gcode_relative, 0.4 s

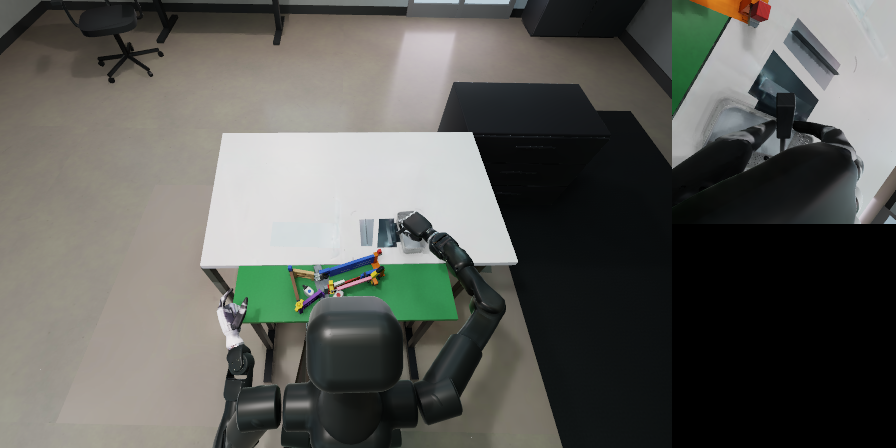R 608 -258 150, 38 24 -89, 73 51 45, 15, tips 3 94 165, 2 130 184, -10 96 122, -27 101 119, -48 106 117. L 360 342 168, 77 -49 41, 55 83 -3, 55, tips -5 91 166, -4 161 173, 7 110 114, 24 113 115, 42 111 114. Camera -88 40 1249, 56 -3 -83, -4 -100 1

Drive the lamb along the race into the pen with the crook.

T1 G91 G1 X0.3 Y-1.8 Z-1.5 A0.0 B0.0 C0.0 S0.0
T2 G91 G1 X0.0 Y0.0 Z0.0 A0.0 B0.0 C0.0 S56.6
